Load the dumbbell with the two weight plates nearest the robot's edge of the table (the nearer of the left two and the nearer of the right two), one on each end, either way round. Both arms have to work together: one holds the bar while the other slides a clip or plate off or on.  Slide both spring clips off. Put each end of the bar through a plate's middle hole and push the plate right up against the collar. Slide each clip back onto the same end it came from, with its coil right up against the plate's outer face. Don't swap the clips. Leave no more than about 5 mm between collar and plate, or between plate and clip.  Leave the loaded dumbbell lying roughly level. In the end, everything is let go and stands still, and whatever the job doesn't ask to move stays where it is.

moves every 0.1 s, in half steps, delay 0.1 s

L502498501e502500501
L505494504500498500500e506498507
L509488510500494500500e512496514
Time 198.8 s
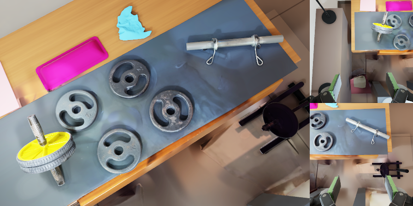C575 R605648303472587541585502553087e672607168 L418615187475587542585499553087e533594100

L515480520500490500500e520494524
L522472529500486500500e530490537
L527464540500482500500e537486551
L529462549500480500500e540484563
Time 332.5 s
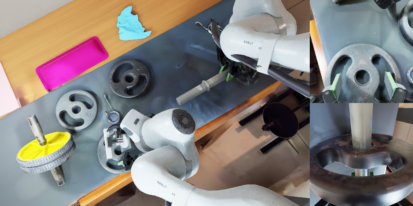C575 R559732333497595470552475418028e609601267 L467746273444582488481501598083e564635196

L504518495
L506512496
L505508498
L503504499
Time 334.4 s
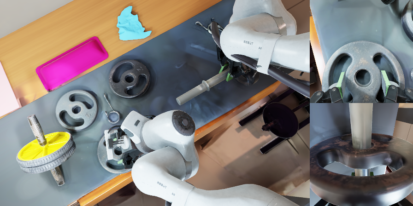C575 R559732333497595470552475418028e609601267 L467748273444582489480500598068e564637197

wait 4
L495478502
L490454509503500503490
L486430513503502503490
L481404518504502506490
L483382519504502506490
L483360519504502506490
L487372516
L491392511
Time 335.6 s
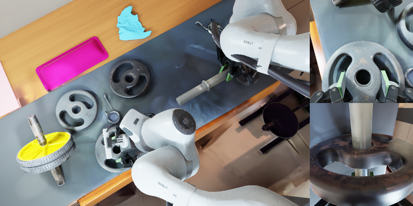C575 R559732333497595470552475418028e609601267 L466742274442581490480498598068e565636195

L492414508
L489428504
L487430505
L486430507
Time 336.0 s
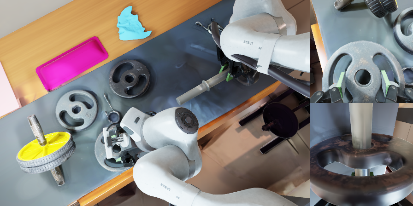C575 R559732333497595470552475418028e609601267 L467739274442581490479497598068e566634193

L488432508497506501490
L491446507
L494466504
L497488501
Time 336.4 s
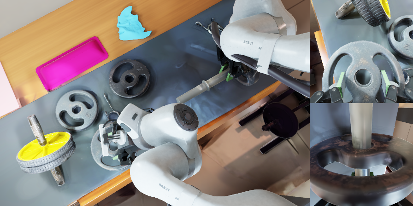C575 R559732333497595470552475418028e609601267 L465731275442581491481497598068e565630192

hold
L500510504
L499508506
L498506510
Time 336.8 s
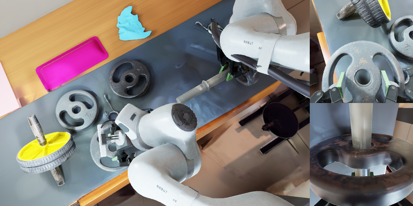C575 R559732333497595470552475418028e609601267 L465730274443582490481499598068e564628191

L495502511
L493498512
L491498511
L491498511
L492498509
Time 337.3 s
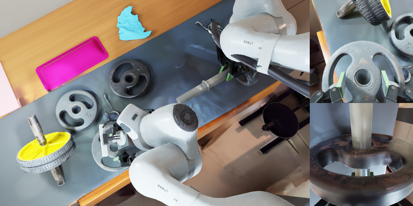C575 R559732333497595470552475418028e609601267 L466731274443582490482499598068e564628191

L492498508
L493498506
L495498502
hold
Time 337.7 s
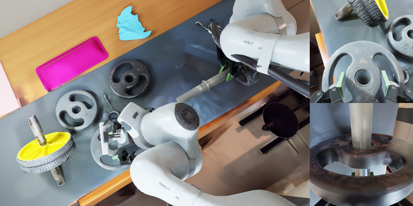C575 R559732333497595470552475418028e609601267 L465730275441580491483499598068e565630192

hold
hold
hold
hold
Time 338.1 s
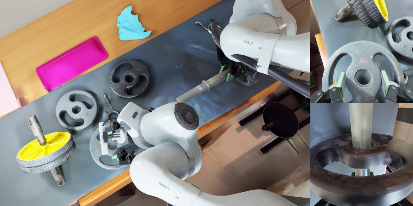C575 R559732333497595470552475418028e609601267 L465730275441580491482498598068e564629192

L503502499
L503502499
L506490501503506484490
L511478505504514469490
L518466510506522455490
R500500500 L525458508507526442490
L537456509511530435490
L549456512514530432490
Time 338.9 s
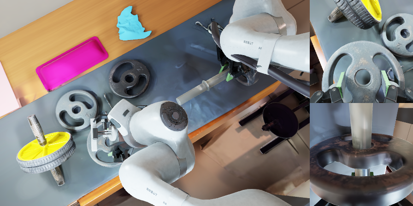C575 R559732333497595470552475418028e609601267 L463726277450587496490499599068e558622192

L564458523519532434490
L577460533523534436490
L591462548527536438490
L597458559530536439490
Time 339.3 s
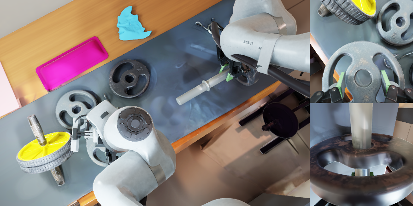C575 R559732333497595470552475418028e609601267 L464721277473596504501496600068e543606190

L601452569534536441490
L601446578538536442490
L605438584542536442490
L608430592544536443490
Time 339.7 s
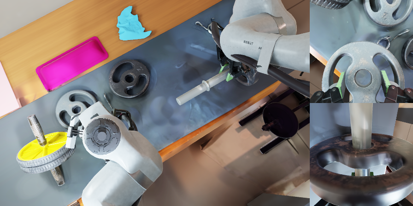C575 R559732333497595470552475418028e609601267 L470721281496599515513486598068e531598188

L597428583538528453490
L602420587538528453490
L594418580532520461490
L604414586537524455490
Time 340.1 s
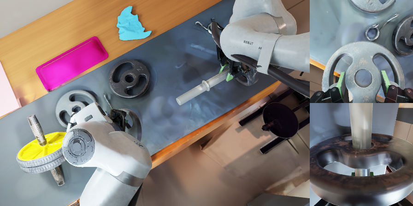C575 R559732333497595470552475418028e609601267 L474722285513596523521474594068e523596188

L597414579534518462490
L604412586539524456490
L595412578534518462490
L603410585539524456490
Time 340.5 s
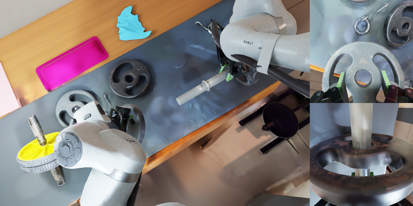C575 R559732333497595470552475418028e609601267 L478722288524593529525465591068e520597190

L592410579534518462490
L600410586539522456490
L592412581534518462490
L600414586539522456490
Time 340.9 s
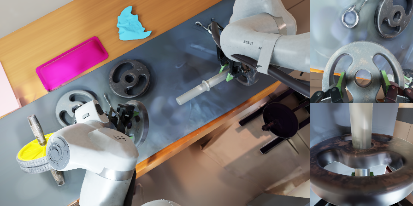C575 R559732333497595470552475418028e609601267 L483721291536587533527456586068e518597191

L592414581534518462490
L599414588539522456490
L590412580534518462490
L583408575530514465490
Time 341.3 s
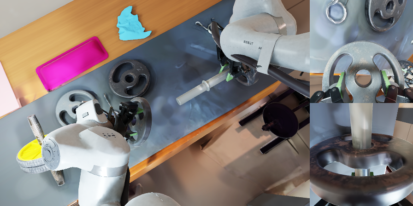C575 R559732333497595470552475418028e609601267 L486722294547581536528448581068e515600194

L590406580534518460490
L589402577534514462490
L587398572531512463490
L578398566526508470490
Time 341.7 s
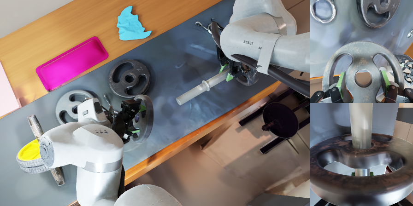C575 R559732333497595470552475418028e609601267 L489723297554576537529443577068e514602197

L575394563525506472490
L576392561525506472490
L575392558525506472490
L582400561529514462490
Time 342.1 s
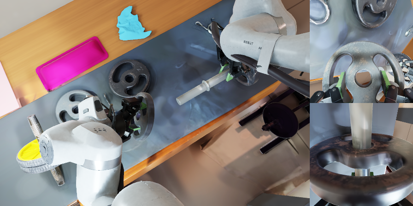C575 R559732333497595470552475418028e609601267 L490722299556573538528440575068e513604199

L581420554533520458490
L570448541532526455490
L552478531530528456490
L539508525522524464490
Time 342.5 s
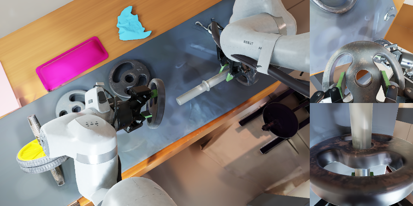C575 R559732333497595470552475418028e609601267 L501712306573555541522424562068e509605200

L536524528517520470490e485578561
L538532529509512480490e506570553
L547530527504508486490
L549524523499506491490
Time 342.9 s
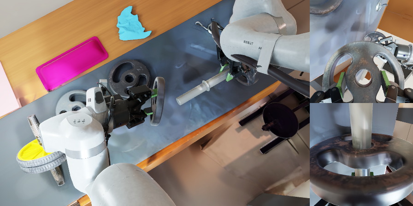C575 R559732333497595470552475418028e609601267 L503717309582542539518417553068e505614207

L549514517499504491490
L543504512499502491490
L534494506499502491490
L531494504499502491490e523512508
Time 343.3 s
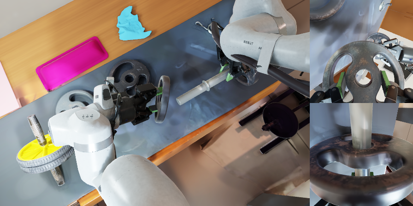C575 R559732333497595470552475418028e609601267 L507722312582542538519417552068e507619211

L529496504499500491490e525514508
L531500504499500491490
L533504503499502493490
L534504502499502493490
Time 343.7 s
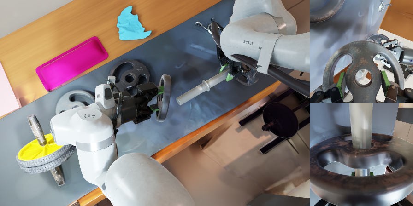C575 R559732333497595470552475418028e609601267 L508723313582542538518417552068e509621212

L529498499498502490490
L524492499498500490490
L520488498499500491490
L520484498499500491490
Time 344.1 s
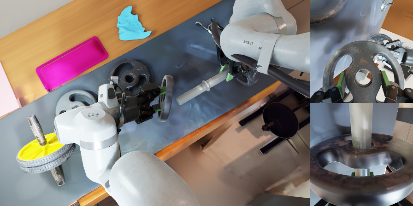C575 R559732333497595470552475418028e609601267 L509725313582542538519417552068e509622212

L520484498499500491490
L520484498498500490490
L517488496497500492490
L513492495
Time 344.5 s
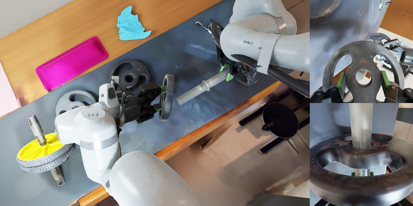C575 R559732333497595470552475418028e609601267 L510724314583540538517416551068e510622212

L506498496
L502500496
L500502496
L498502495
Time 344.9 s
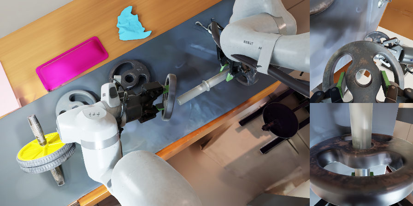C575 R559732333497595470552475418028e609601267 L512723314584539537516416552068e510622213

hold
hold
hold
L502496501
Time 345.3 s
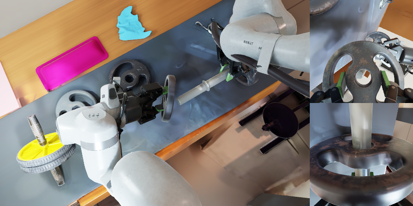C575 R559732333497595470552475418028e609601267 L511723313584539537515417553068e510623213

L502496501
L502502501503502497490
L500508500503504493490
L498514499504504491490
L496522500505504489490
L491528505507506488490
L491528507509506489490e478554525
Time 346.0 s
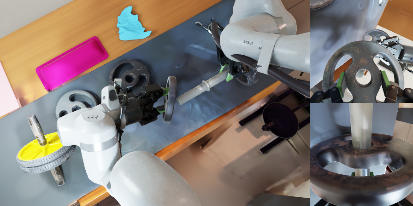C575 R559732333497595470552475418028e609601267 L512724312586536537512416553068e510624213

L492524509510506491490e484550522
L493518510509506495490
L494514508507506499490
L497508507506506501490
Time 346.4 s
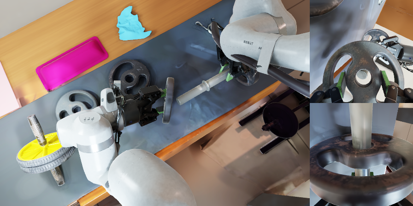C575 R559732333497595470552475418028e609601267 L512726312588531537508415552068e509628215

L495504507506504501490
L496504505504504500490
L495506502
L495508502
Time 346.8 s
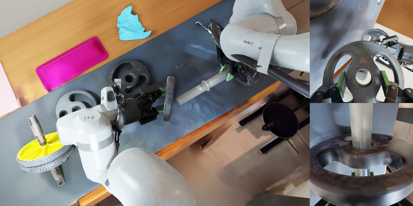C575 R559732333497595470552475418028e609601267 L512726313588530536509414550068e508629216

L496508500
L500506500
hold
L504498500
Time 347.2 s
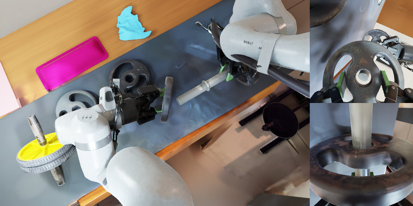C575 R559732333497595470552475418028e609601267 L510728313588530536509414550068e507631216

L504496500
L503496499
L501496498
L499496497
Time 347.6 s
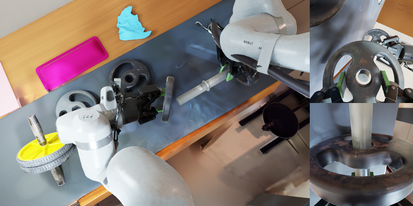C575 R559732333497595470552475418028e609601267 L511728313589530535509414549068e507631217

L499496497
L506496496
L513494495500498500490
L520494498
L525494502
L528494497
L525494491
L523494486
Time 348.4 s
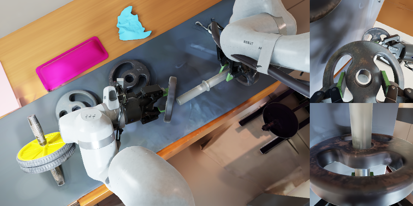C575 R559732333497595470552475418028e609601267 L514728313589529534509413549068e508631217

L520494478499494502490e533472488
L520494474501488503490e538460482
L519492471501482503490
L519490471501476503490
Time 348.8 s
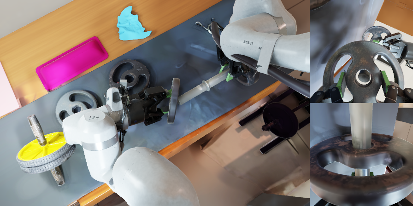C575 R559732333497595470552475418028e609601267 L516728312589529535508414550068e510630216

L516488472500470504490
L516486474500468504490
L516486472500468504490
L516486472501470503490
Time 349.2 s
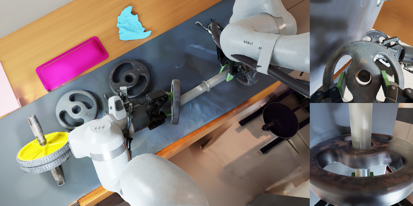C575 R559732333498595470552475418028e609601267 L517728311584529546502413550068e514625214

L516488472503470503490
L516486472503472503490
L516486472500472504490
L517486475500472504490
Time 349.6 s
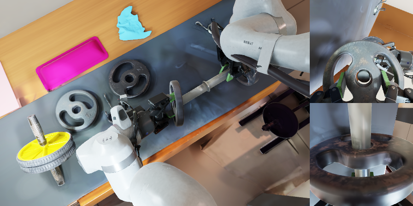C575 R559732333498595469552475418028e609601267 L518728310577528557495413549068e517620211

L517486475500472504490
L517486477502472505490
L517486477502472505490e540452458
L517486477501472507490e542454459
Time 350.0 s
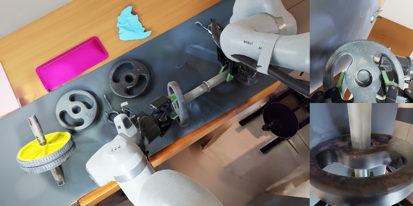C575 R559732333498595469552475418028e609601267 L519728310569528567488413548068e521616208

L516488478501472507490
R497498503 L513488484501472509490
R497498503 L509488489501472509490
R497498503 L506488492501472509490
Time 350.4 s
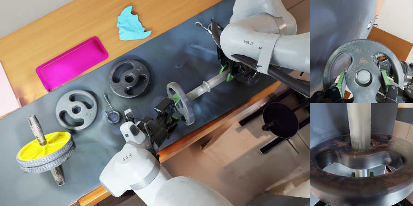C575 R559732333498595469552475418028e609601267 L521728311559527576481413545068e525613205

R497498503 L502488496501472509490
R497498503 L497488492501480509490e525474472
R497498503 L492488488500486511490e520476474
R497498503 L489488485500492511490
